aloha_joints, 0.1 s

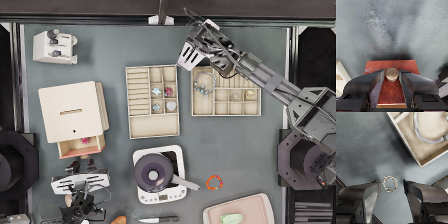R joints -42 38 -13 -2 65 175, 343 -91 12, 1 -1 -100, -82 57 -1, 35. L joints -17 0 46 27 58 46, 14 226 58, 44 8 -89, -13 99 2, 22. Camera 211 39 868, -7 -7 -99, -1 -100 7
[-0.299, 0.004, 0.801, 0.479, 1.021, 0.811, 0.40, -0.728, 0.658, -0.225, -0.036, 1.138, 3.047, 0.64]

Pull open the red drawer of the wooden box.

[-0.411, 0.044, 0.746, 0.427, 1.061, 0.750, 0.00, -0.732, 0.664, -0.227, -0.029, 1.138, 3.035, 0.65]
